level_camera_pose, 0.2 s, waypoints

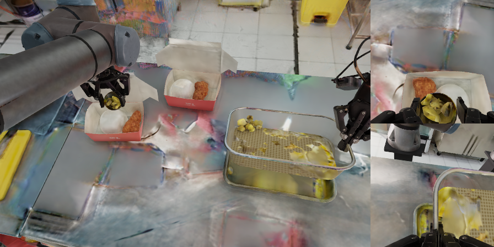R 328 616 317, -40 76 -51, -91 -26 32, 4. L -275 622 494, -1 98 -20, -100 0 2, 56. Camera 769, -8 83 55, 100 9 0
R582654329460576449409474532004 L431656373499598480400500502056

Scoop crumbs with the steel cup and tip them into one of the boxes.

R582654329460576449409474532000 L431657374500600493400500502017
